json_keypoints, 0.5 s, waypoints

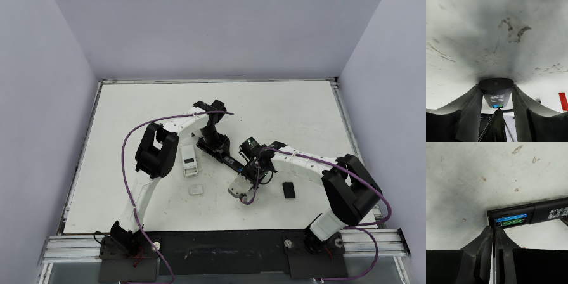R 248 -117 32, 7 25 -96, 64 73 24, 2. L 339 -16 13, -13 -20 -97, 76 -65 3, 40. Camera -170 19 950, 52 0 -85, -2 -100 -2
{"right": {"points": [239.9, -147.3, 147.3, 241.4, -124.9, 28.9, 255.5, -108.6, 34.3]}, "left": {"points": [354.9, 8.4, 129.7, 361.6, -35.5, 14.2, 315.8, 3.2, 12.4]}}

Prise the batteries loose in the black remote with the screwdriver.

{"right": {"points": [226.4, -160.1, 145.0, 236.5, -124.1, 30.6, 248.8, -110.1, 37.8]}, "left": {"points": [355.0, 9.2, 120.5, 355.3, -24.9, 3.3, 320.5, 3.0, 3.6]}}
